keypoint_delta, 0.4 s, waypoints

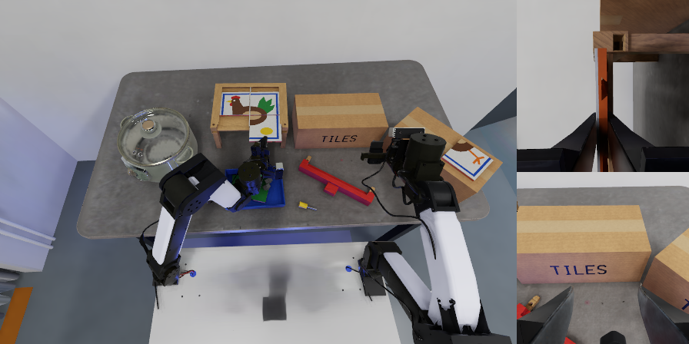R 325 602 406, 2 53 85, 100 0 -2, 50. L 5 737 518, 26 0 97, 1 100 -1, 8. Camera 862, -2 88 47, 100 2 0

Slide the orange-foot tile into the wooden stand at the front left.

R500500500504501500495500500 L499502518502492500502508500
